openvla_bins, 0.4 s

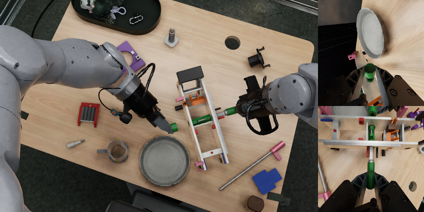R 216 8 889, -33 15 93, -28 -96 6, 10. L 33 60 898, 68 66 31, -16 -29 95, 24. Camera 937, 0 -29 -96

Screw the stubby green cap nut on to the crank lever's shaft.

128 128 128 128 128 128 0 129 129 128 128 128 128 0
